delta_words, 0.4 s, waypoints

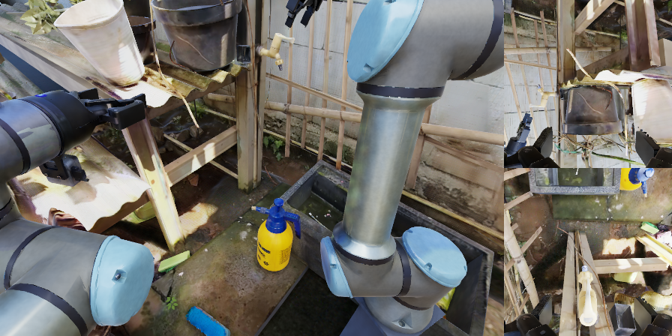R 135 184 899, -33 93 16, -64 -10 -76, 87. L -235 203 435, 18 19 97, -98 -5 19, 88. Camera 961, 0 65 76, 100 0 0

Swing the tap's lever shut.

R right 5 up 8 away 1 ccw 1 open 1 L right 0 tipaway 0
